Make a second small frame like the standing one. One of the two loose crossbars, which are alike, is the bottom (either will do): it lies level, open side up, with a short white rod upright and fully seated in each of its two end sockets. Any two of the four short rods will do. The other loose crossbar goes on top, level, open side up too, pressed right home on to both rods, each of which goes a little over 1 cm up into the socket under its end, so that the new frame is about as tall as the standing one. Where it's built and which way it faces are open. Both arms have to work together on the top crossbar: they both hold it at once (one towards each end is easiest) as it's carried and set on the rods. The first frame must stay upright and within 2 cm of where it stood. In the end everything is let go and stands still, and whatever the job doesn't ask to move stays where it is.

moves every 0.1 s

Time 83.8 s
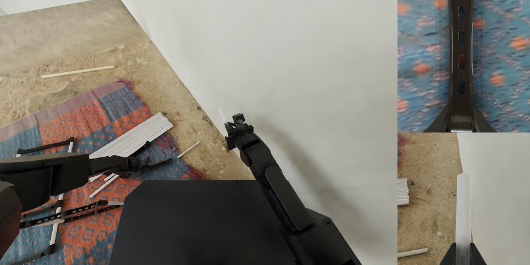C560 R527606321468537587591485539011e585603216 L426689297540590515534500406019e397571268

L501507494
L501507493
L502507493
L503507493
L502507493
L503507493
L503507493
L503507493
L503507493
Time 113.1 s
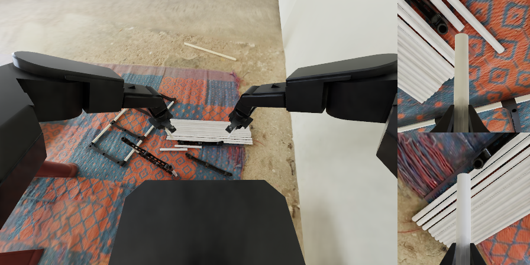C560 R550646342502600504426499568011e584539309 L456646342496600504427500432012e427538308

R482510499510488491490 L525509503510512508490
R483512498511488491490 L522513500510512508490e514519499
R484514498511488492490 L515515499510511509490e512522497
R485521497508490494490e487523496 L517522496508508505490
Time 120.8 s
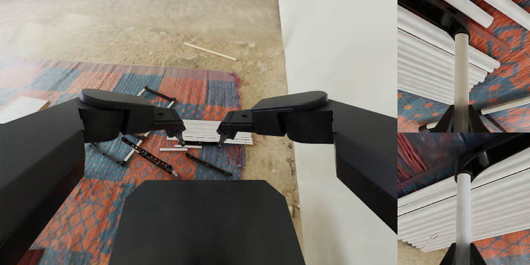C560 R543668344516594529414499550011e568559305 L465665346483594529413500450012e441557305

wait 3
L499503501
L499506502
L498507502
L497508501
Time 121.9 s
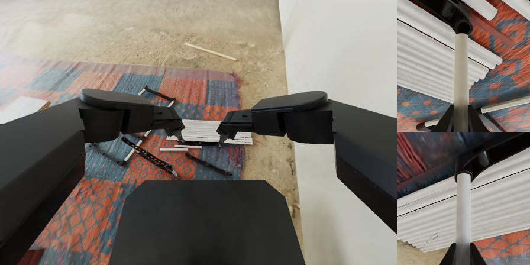C560 R543668344516594529414499550011e568559305 L464665348483594530414501449012e441557305

L503509494
L503509494
L503508495
L503508495
L503508495
L504508495
L504508494
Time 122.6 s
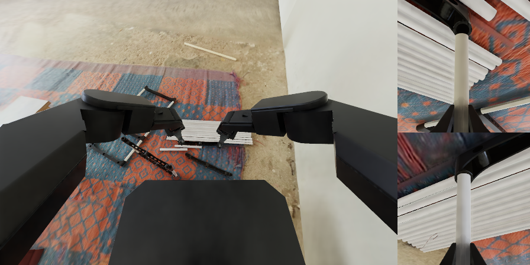C560 R543668344516594529414499550011e568559305 L464666348483594530414501449012e442557305

L504506495
L501505496
L501504497
L502504497
L502504497
L502504497
L502504497
L502504497
L501504497
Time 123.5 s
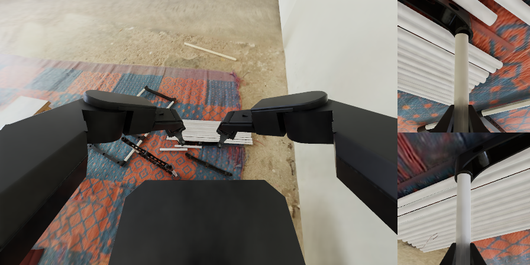C560 R543668344516594529414499550011e568559305 L465666347483594529414500449012e442558305

L500504498
L499502499
hold
hold
hold
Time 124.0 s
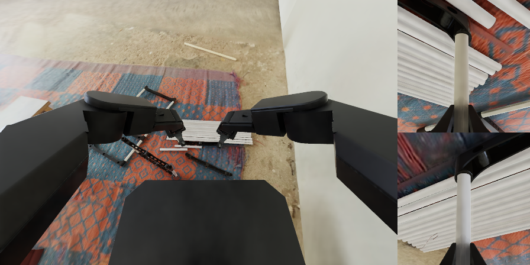C560 R543668344516594529414499550011e568559305 L465667346483594529414500449012e443558305

R498500497504500497490 L502502497505500503490
R497500495509500495490 L503502495509500506490
R496502490509500495490 L506504487508500505490
R495503487508501496490 L508506484507500504490
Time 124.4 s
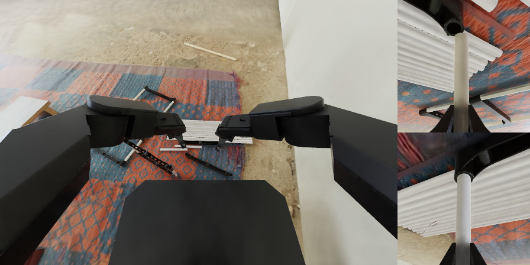C560 R542667343524587542413500549011e568562303 L464666347474586543413498450012e443561303

R495502489508501496490 L510505484507500503490
R495504489508501496490 L510506483508500503490
R495505489508501496490 L511507482507500503490
R495506488508501495490 L511509481506500503490
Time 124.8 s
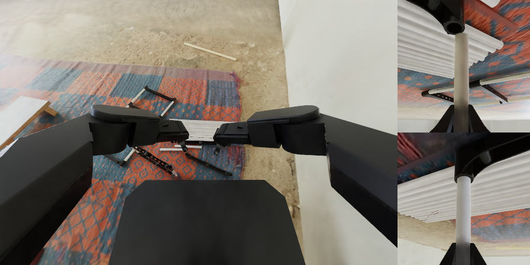C560 R541667341530578555413499549011e567567300 L465665346467576556414499450012e443566300

R496505490504501498490 L510509484
R496505491504501498490 L510510483502500501490
R496505492506501497490 L510510482505500502490
R495506492504501498490 L511511482
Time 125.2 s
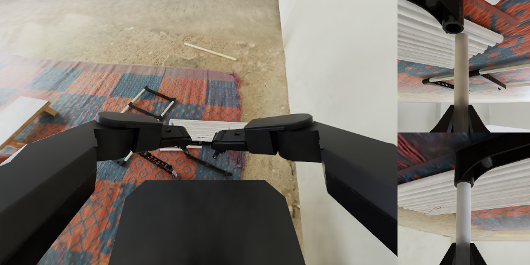C560 R540668338534571561413500549011e566571297 L466665344463568563414499450012e444570298

R495503496505501498490 L510512483503500501490
R495502496508501496490 L510512482505500503490
R495504494505501497490 L511513482
R496503498 L509513485
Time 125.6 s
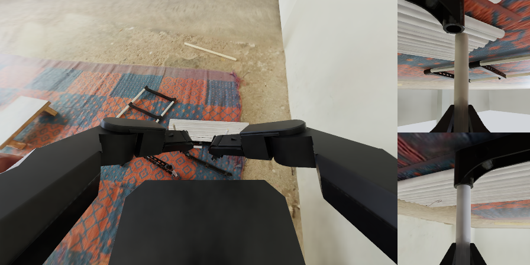C560 R539668336538564566413501549011e563575295 L467665343460561568413499450012e446572296

R498502500 L508512486497500498490
R497502499 L508512486497500498490
R497502499 L508512486497500497490
R497502499 L508512486496500497490
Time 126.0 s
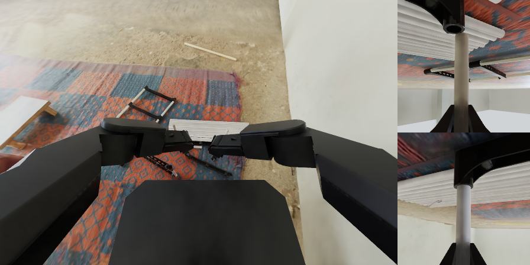C560 R539668336538564566413501550011e563575295 L467665343460561569413499450011e446573296

R497502499 L508512486496500497490
R497502499 L508512486497500497490
R497502500 L508512486497500497490
R497502499 L508512486496500497490
R497502499 L507512486496500497490
R497502499 L507512486496500498490
R497502499 L507512486496500498490
R497502499 L507512486496500497490
R497502499 L508508488496500497490
R497501499 L508504489496500497490
R497502499 L507499492497500498490
R497502499 L508496494497500497490
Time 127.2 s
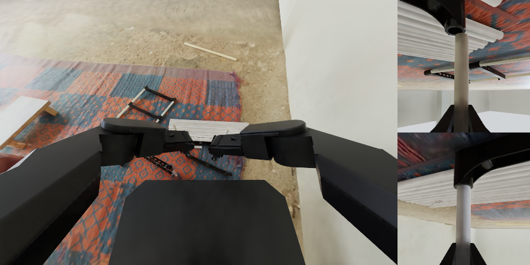C560 R539668336539564566413500550011e563575295 L468665341460562568413498450011e446572296

R497501499 L506493500495500495490
R497502499 L501489506494499495490
R497502499 L496490510489499492490
R498501499 L494491513487500491490
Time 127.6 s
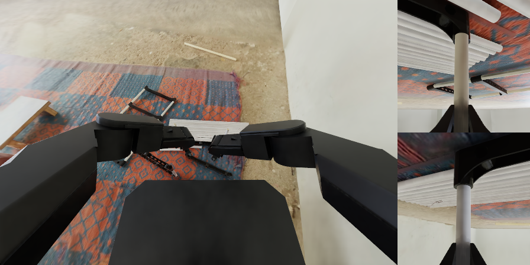C560 R539668336539564566413500550011e563575295 L470664341466574557413498450012e444568299

R497502499 L490489517487499491490
R498501499 L490492514486499491490
R498502499 L489493515487499492490
R498501499 L486492517489499494490
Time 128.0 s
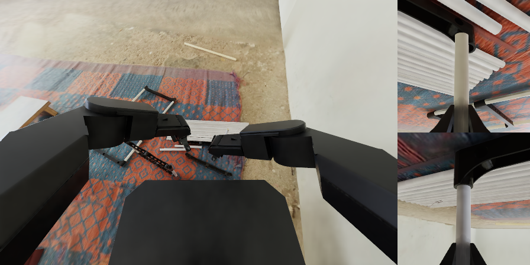C560 R539668337539564566413500550011e563575295 L471664342479590538413500451012e442561303

R498501499 L484493516494499497490
R498501499 L485496516498499499490
R498501499 L487501511497498499490
R498502499 L487502511497498499490
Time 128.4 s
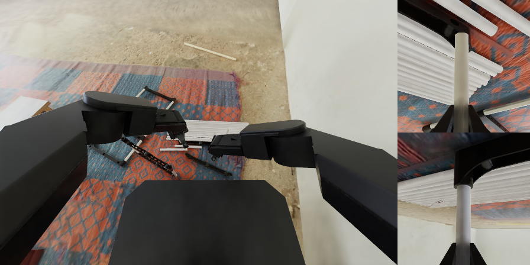C560 R539668337538564566414500550011e563575295 L468665344482594530413499450012e442558305

R499501499 L491500512498499499490
R498502499 L495497512
R499501499 L499494511
R498502499 L501493510
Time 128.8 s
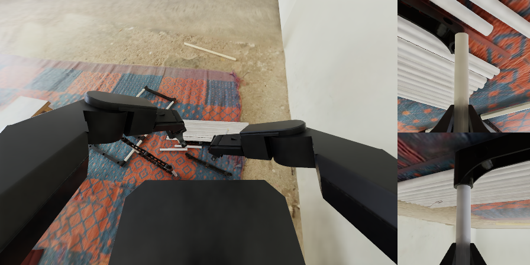C560 R539668337538564566414500550011e563575295 L466667344482595527414498450012e443558305

R498501499 L501493509
R499502499 L501493509
R498502499 L501493509
R498501499 L501493509
R498502499 L501493509
R498501499 L501495507
R499502499 L501499503
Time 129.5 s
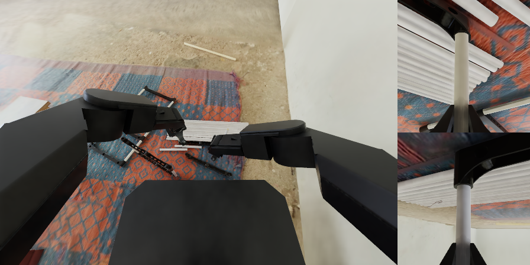C560 R539668337538564566414500550011e563575295 L466665347482594529414499450012e443557305

R499502499
R499502499
R499502499
R498502499
R499502499
R499501499
R499501499
R499502499 L498503502
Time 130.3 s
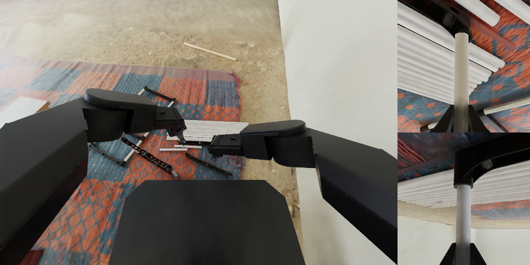C560 R539668337538565566414500550011e563575295 L466665347483594529414499450012e443557306

L496505503
R499501499 L495505502
R499502499 L497506500
R499502499 L499506499
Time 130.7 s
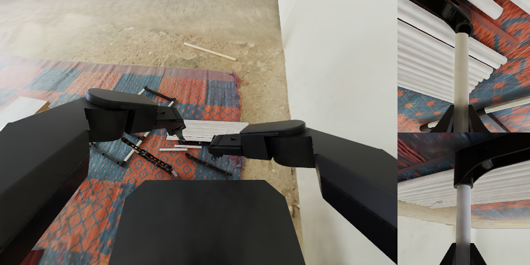C560 R539668337538565566414500550011e563575295 L465665349483594530414500450012e444557306

R499502499 L499507498
R499501499 L499509496
R499501499 L498510494
R499502499 L499511493
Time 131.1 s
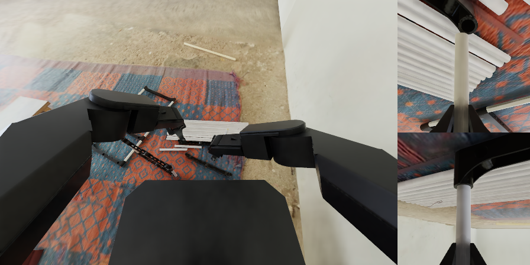C560 R539668337538565566414500550011e563575295 L465666351483594530414500450012e445558306

L500510492
R499501499 L500508493
R499501499 L499507493
R499502499 L499506493
L499506493
R499501499 L500506493
R499501499 L500506493
R499502499 L500506493
L500506493
R499501499 L500506493
R499501499 L500506494
R499501499 L500506494
R499502499 L500506494
L500500492
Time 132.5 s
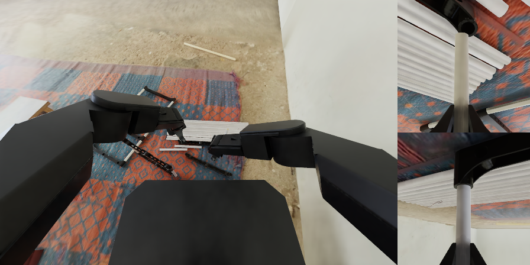C560 R539668337538565566414500550011e563575295 L465667350482594530414500450012e446558305

R499502499 L500494491
R499501499 L502493491
R499502499 L502494492
R499502499 L502497497
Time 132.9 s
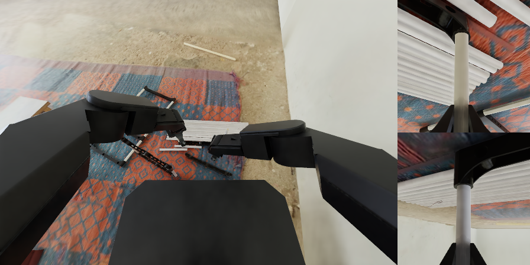C560 R539668337538565566414500550011e563575295 L466666346482594529413498451012e444558305

R499501499 L501499502
R499502499 L498501503
R499501499 L498503503
R499502499 L495502504
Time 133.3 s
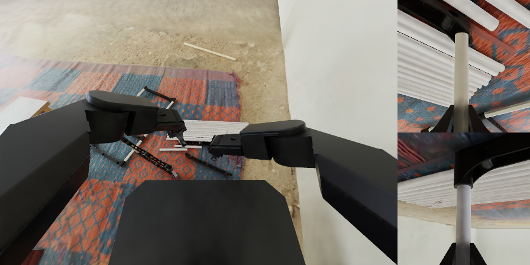C560 R539668337538565566414500550011e563575295 L466667346483594529413499451012e444558305

R499502499 L496502503
R499502498 L498501502
R499502498
R499502498
R499501499
R499501499
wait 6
L500502500
L501504500
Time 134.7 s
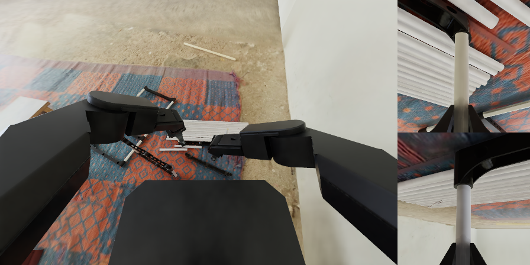C560 R539668337538565566414500550011e563575295 L465667347482594529414499450011e444558305

L501505500
L501506499
L502504498
L502504497
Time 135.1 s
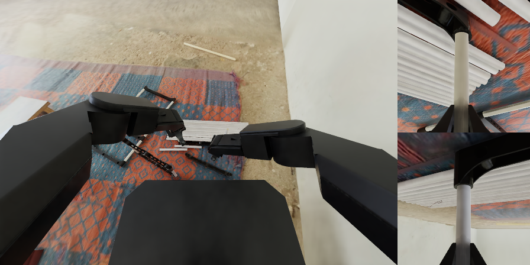C560 R539668337538565566414500550011e563575295 L465668348482594529414499449011e445559305

L502504497
L503504496
L503504497
L503504496
L503504497
L503504496
L503504496
L503504496
L503504496
L503504496
L502504496
L503503495503500502490
L505501494506500503490
